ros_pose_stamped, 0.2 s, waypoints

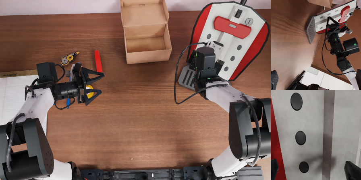R 456 -275 96, 75 -34 -57, -43 -90 -3, 80. L 327 146 153, 27 -91 -30, 31 -21 93, 93. Camera 18 25 913, 35 -1 -94, -3 -100 0
right_pose: {position: {x: 0.4557, y: -0.2751, z: 0.0965}, orientation: {x: 0.863, y: -0.203, z: 0.454, w: 0.090}}
right_gripper: {position: 0.0804}
left_pose: {position: {x: 0.3268, y: 0.1458, z: 0.1526}, orientation: {x: 0.778, y: 0.210, z: 0.015, w: 0.592}}
left_gripper: {position: 0.0929}

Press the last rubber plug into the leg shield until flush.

right_pose: {position: {x: 0.4354, y: -0.2870, z: 0.1172}, orientation: {x: 0.853, y: -0.211, z: 0.468, w: 0.091}}
right_gripper: {position: 0.0929}
left_pose: {position: {x: 0.3268, y: 0.1458, z: 0.1527}, orientation: {x: 0.778, y: 0.210, z: 0.015, w: 0.592}}
left_gripper: {position: 0.0932}
